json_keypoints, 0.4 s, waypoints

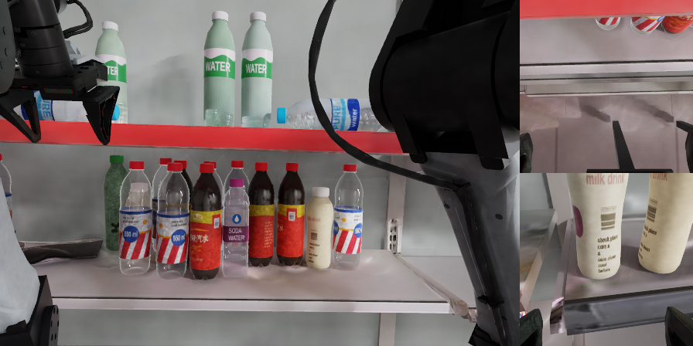R 251 -424 347, 98 -12 -16, -12 -99 0, 80. L 197 280 300, 46 2 -89, 1 -100 -1, 98. Camera -252 -1 297, 99 1 -10, 2 -100 2
{"right": {"points": [133.8, -409.7, 365.4, 257.6, -374.8, 346.8, 245.2, -474.0, 346.4]}, "left": {"points": [141.9, 278.3, 406.7, 197.4, 221.2, 299.2, 196.0, 339.4, 300.7]}}

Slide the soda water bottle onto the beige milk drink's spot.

{"right": {"points": [145.0, -368.9, 205.9, 251.6, -298.5, 181.7, 270.2, -397.2, 185.0]}, "left": {"points": [141.9, 278.3, 406.7, 197.4, 221.2, 299.2, 196.0, 339.3, 300.6]}}
